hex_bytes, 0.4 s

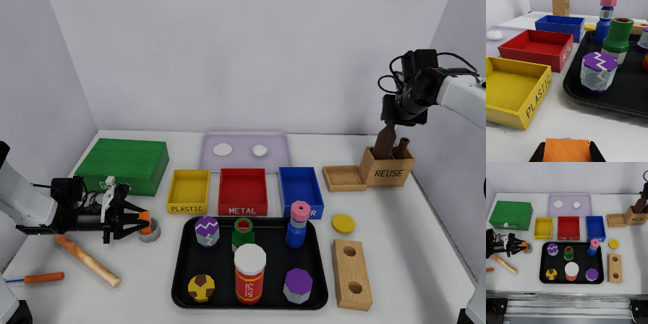R 408 451 698, 14 75 65, -98 0 20, 24. L -244 610 482, 93 28 24, 25 -1 -97, 31. Camera 677, 1 66 75, 100 -1 0

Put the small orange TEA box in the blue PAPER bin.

800800800800800800FFF8837EE7E681381C86BFFF
